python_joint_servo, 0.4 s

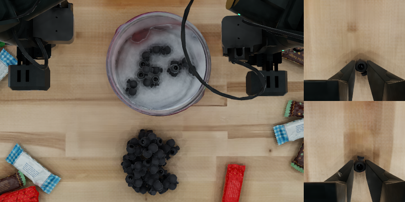R joints -24 98 52 -33 -6 -24, 111 -173 16, -1 21 -98, 100 1 -1, 13. L joints 26 100 53 -32 6 25, 121 170 17, -1 -22 -98, -100 0 1, 13. Camera 2 -1 713, 2 -1 -100, 0 -100 1
right.servo_j([-0.421, 1.709, 0.903, -0.575, -0.097, -0.419])
right.gripper.move(0.013)
left.servo_j([0.449, 1.742, 0.916, -0.563, 0.103, 0.437])
left.gripper.move(0.013)

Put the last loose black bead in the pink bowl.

right.servo_j([-0.419, 1.563, 0.927, -0.616, -0.153, -0.395])
right.gripper.move(0.000)
left.servo_j([0.376, 1.664, 1.040, -0.625, 0.135, 0.348])
left.gripper.move(0.000)
